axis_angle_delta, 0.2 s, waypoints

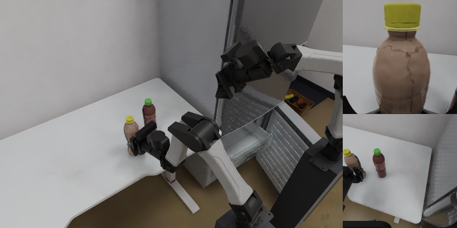R 343 73 349, 77 21 -60, 30 -95 6, 74. L 541 374 76, 96 24 -10, 24 -97 1, 51. Camera -139 645 913, 60 -42 -68, -58 -82 -1

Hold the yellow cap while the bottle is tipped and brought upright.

right position: 0.0 -0.6 1.6; rotation: 0.56 -0.67 -0.49 3.0
left position: -0.5 -0.5 -0.4; rotation: 0.04 0.77 -0.64 2.4; gripper: 1.2
